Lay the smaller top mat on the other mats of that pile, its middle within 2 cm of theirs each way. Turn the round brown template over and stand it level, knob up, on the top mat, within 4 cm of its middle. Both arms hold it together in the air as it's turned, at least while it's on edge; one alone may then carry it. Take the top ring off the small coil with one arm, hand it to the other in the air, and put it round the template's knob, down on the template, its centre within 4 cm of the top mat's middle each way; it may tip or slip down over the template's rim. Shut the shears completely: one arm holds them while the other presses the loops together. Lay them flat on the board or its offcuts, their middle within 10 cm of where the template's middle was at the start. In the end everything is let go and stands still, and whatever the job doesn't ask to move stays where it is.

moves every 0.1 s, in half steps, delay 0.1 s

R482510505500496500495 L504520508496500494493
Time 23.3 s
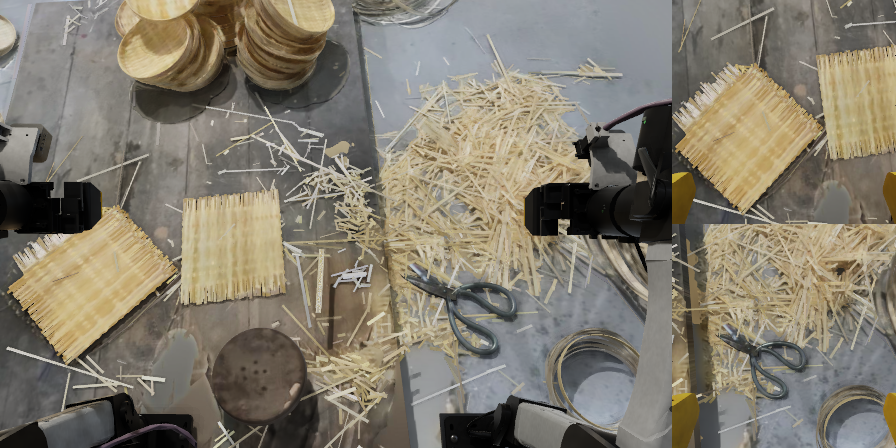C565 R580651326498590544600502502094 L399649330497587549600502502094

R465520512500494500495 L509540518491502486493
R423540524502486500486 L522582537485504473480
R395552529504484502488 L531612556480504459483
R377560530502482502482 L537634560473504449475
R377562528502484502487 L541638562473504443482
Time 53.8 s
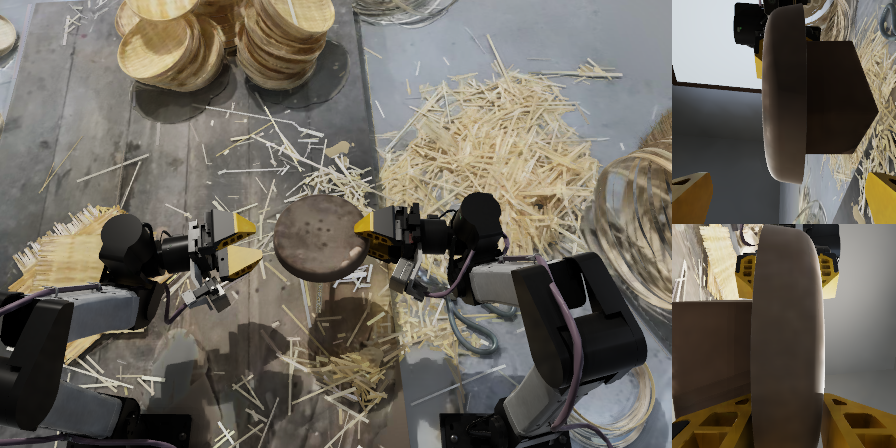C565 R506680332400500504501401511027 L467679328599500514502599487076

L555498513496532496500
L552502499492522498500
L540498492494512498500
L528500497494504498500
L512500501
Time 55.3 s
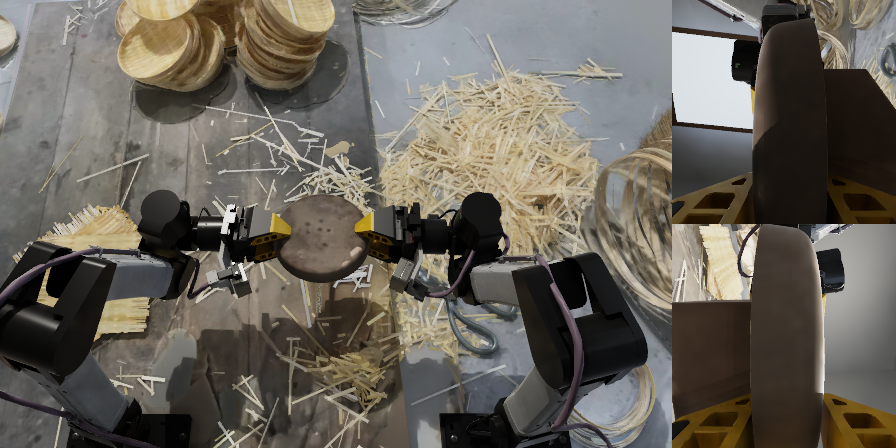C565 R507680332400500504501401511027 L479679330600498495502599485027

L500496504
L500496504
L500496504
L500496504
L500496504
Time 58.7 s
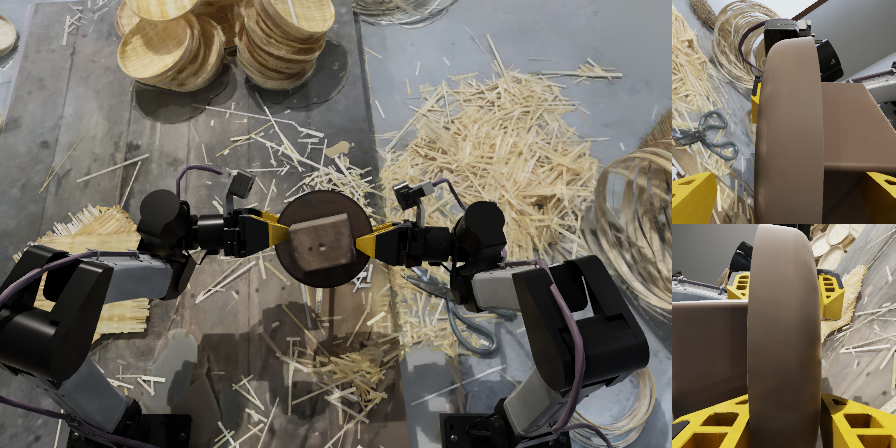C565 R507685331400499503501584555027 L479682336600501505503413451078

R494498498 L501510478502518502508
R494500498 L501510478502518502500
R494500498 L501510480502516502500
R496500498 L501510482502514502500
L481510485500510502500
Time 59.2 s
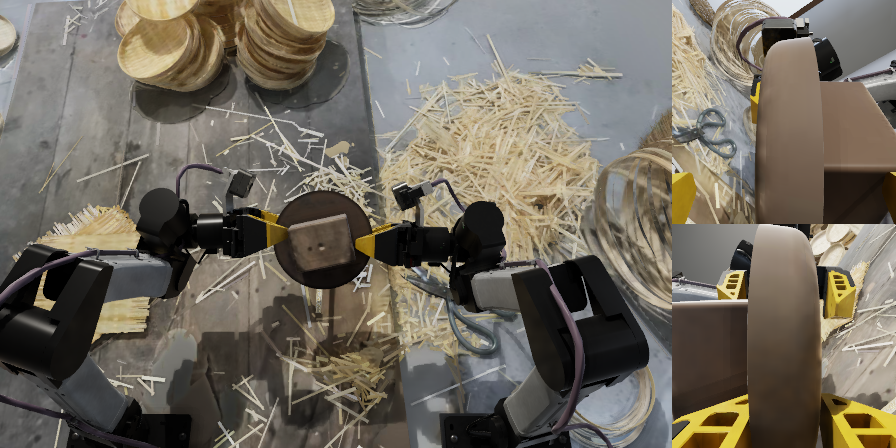C565 R507685330400499502501585553027 L479682335600501502502413451093

L461508490500506502500
R500500504 L448504495500502506500
R502500508500504500490 L444502493499498510500
R502500508 L453484486513498509500
R502500508500506500490 L463466488532500508500
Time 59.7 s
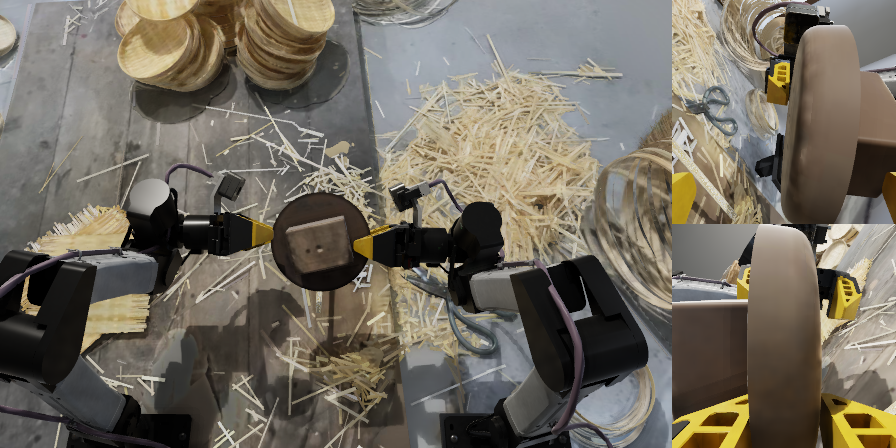C565 R506685330400499501500585553027 L472686334600507500506408462093

R503502510498508500490 L474460495543500514500
R501502510498508500490 L476456503553498517500
R501502510496510500490 L476448509574498528500
R499504510496510502490 L475448519582496540500
R499506512494516502490 L471448530603504559500
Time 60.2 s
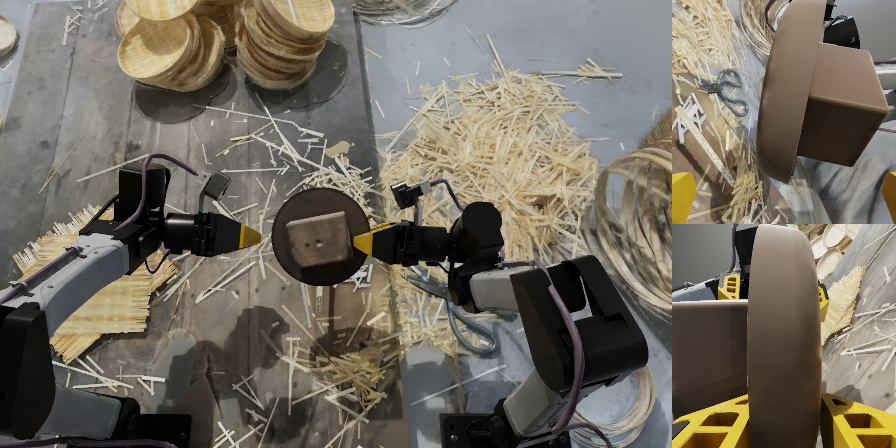C565 R506685331400499506502585552027 L467682332598521500519410461093

R497510514492518502490 L468448540616510574500
R495518516488520501490 L484454543625524584500
R495514520490522503490 L502462538621534588500
R497516520490522503490 L525470527609542594500
R497516520490522503490 L533474522599542597500
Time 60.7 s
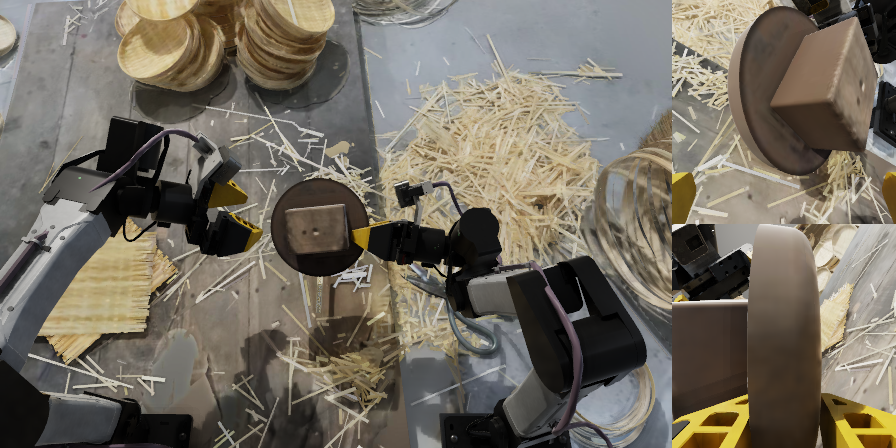C565 R506685334401498516506587549027 L466668337581558513539464415093

R499518518490520501490 L541480518587540602500
R499516516492518500490 L541490518578536606500
R499512512496514500490 L549508517568528607500
R498512508496508500490 L555518521561520601500
R500510504 L539522524546504578500
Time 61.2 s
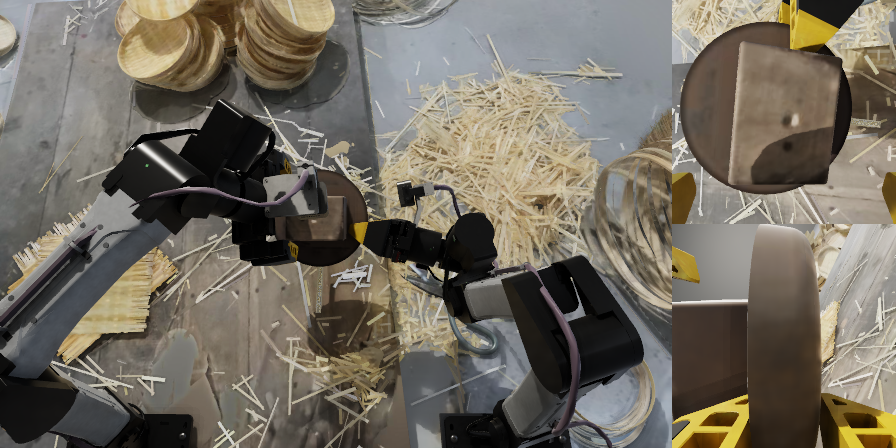C565 R505686337404498526511589545027 L484662333542587526507526404093

R500510500 L522520529535490556500
R500510498 L496504530526484533500
R500510498 L487492527519484515500
R500508498 L485490517512488507500
R498504498 L490494509508492504500
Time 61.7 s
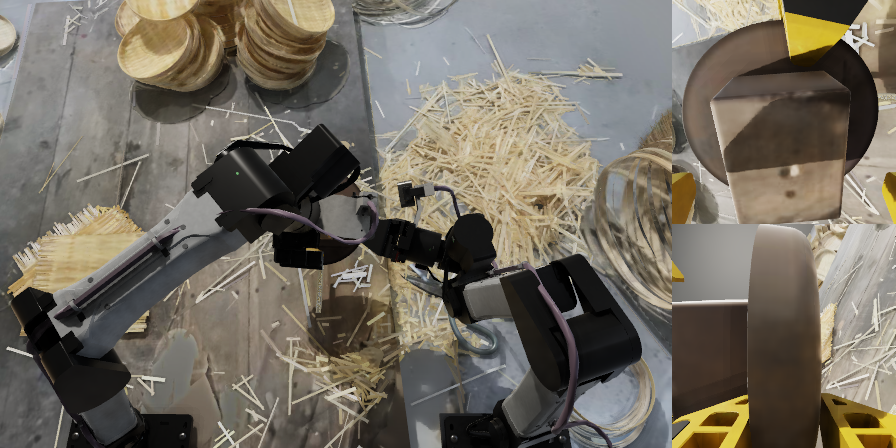C565 R505687337404499528511589543027 L491665335517590539495541409093

L492496506506492504500
L492498504504494504500
L494498502504494502500
hold
hold
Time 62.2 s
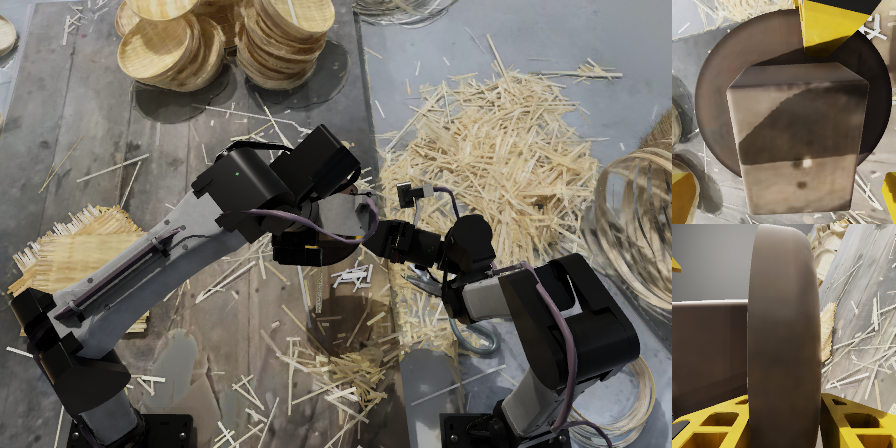C565 R505687337404499528511589543027 L490665336514589543497543410093

hold
hold
L502508500498498498500
L502518502
L504534506498494496500
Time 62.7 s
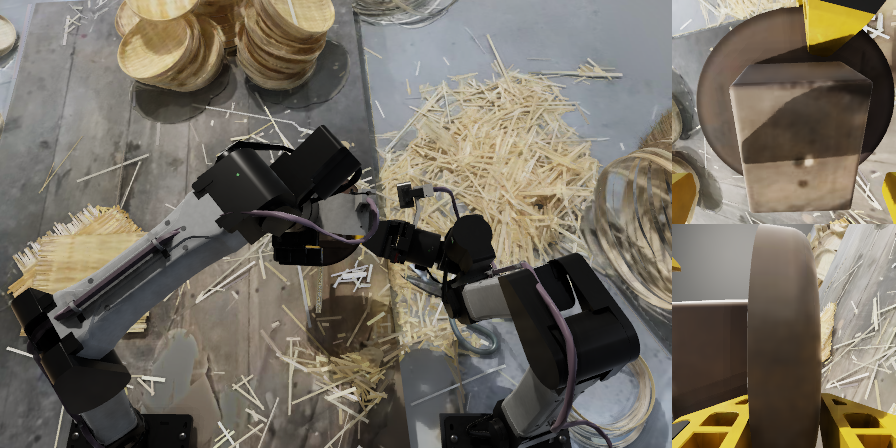C565 R505687337404499528511589543027 L490665336514589543498544410093

L504550508496492498500
L500552508496494498500
L499548512
L497540510
L496530506
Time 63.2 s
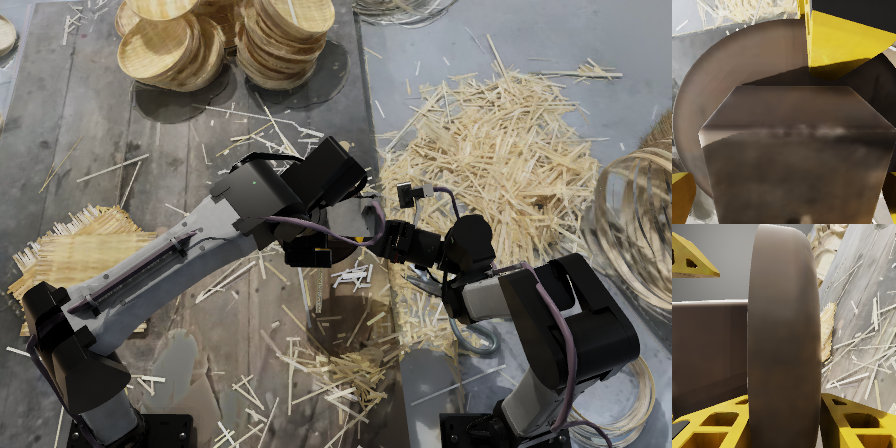C565 R505687337404499528511589543027 L492673338515589544502544410093

L494522504
L492520504
L492516502496500502463
L492514504496500502463
L492514504496500502483
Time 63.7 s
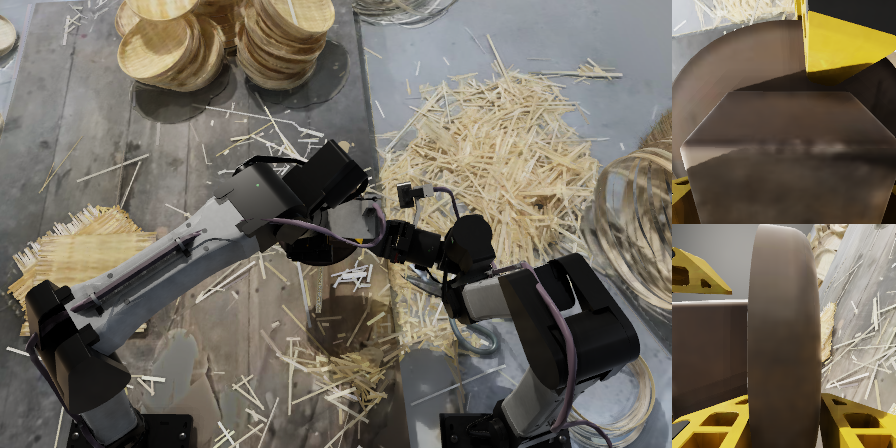C565 R505687337404499528511590543027 L492674338515589544502544410071

L492514504496498502489
L492512504496500502489
L492512504498500502489
L494512504
R502496498 L494510502
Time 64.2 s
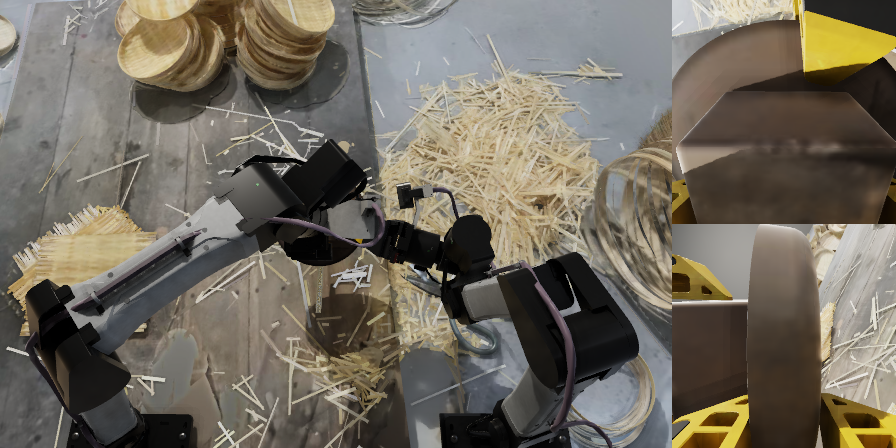C565 R505688337404499528512590542027 L492675339515589543501543410068

R502492500 L494504502
R502492500 L494504502
R502492500 L494504502
R502492500 L494504502
R502492500 L494502502
R500492500 L494502502
R500492498 L496502502
R500492498 L496502502
R500492498 L496502502
R500492498 L496502502
R500492498 L496502502
R500492498502500502540 L496502502
R500492498502500502540 L496502502
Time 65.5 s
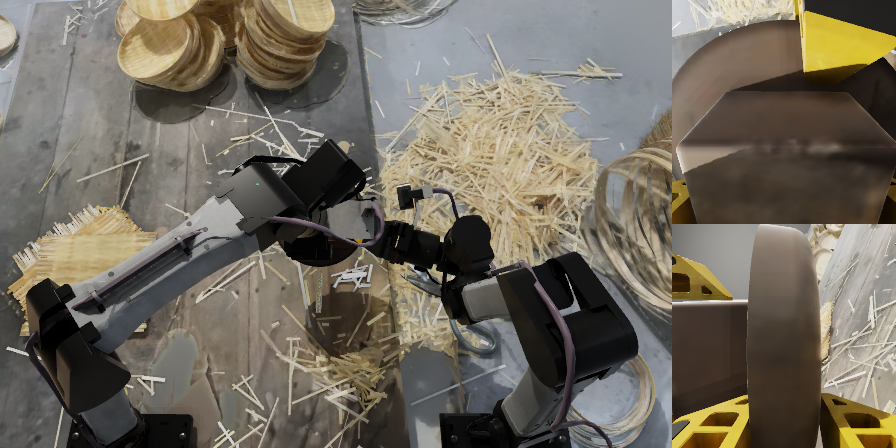C565 R505688337404499528512590542031 L492676339515589542501543410068

R510498497500500500538 L488500505
R522518499494502498509 L488488505
R546520492492506496500 L466488510502496498490
R569524484492510494500 L443486513502494496490
R585528470483516489500 L402488511502476496490
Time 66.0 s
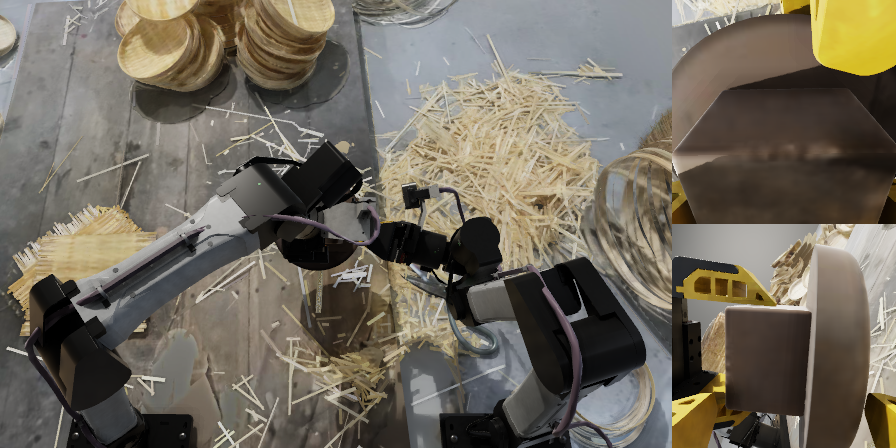C565 R509684335404496527510588546075 L488681339512592538502538408068

R582550454471520483500 L394470501503462486490
R577566446463524482491 L401448489509452474490
R575564448465528480491 L405444487510442465490
R572564454465530480491 L403458487508436466490
R570560456471530479495 L403474485504434468490
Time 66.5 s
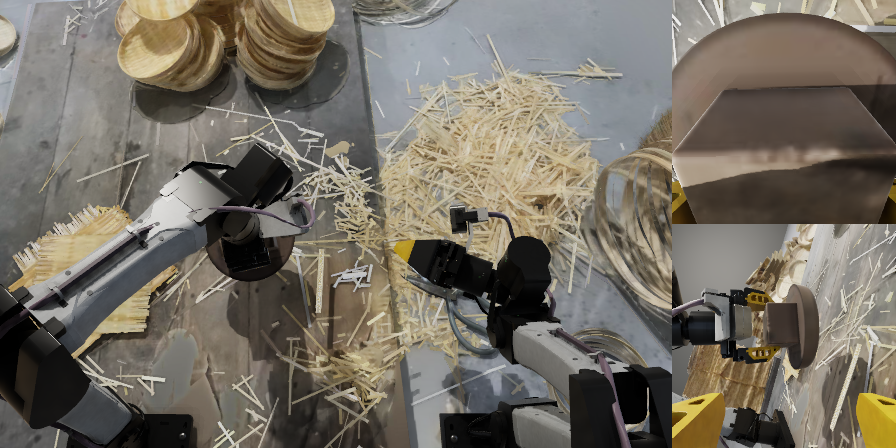C565 R526686325409510541523593528065 L458689338496595532529531410068

R568564462471530479493 L405482485502434468490
R568568464469532478495 L407482487502434468490
R570570462469532478493 L407482489504434468490
R572564464469532476495 L407486489504436470490
R578560462469532474493 L407490489505438472490
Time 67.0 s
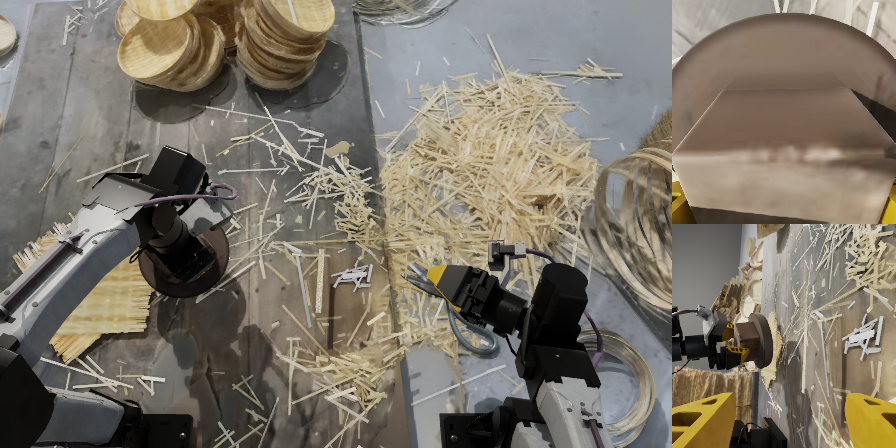C565 R539692314421529554535594502054 L428695333488597520571522434068

R582546464472532471495 L407492491505438474490
R592540459472532469493 L408494495505438474490
R598542453470532465495 L408494497505440476490
R599544447468530464493 L406496499505440478490
R601546441466526464495 L406504499501440478490
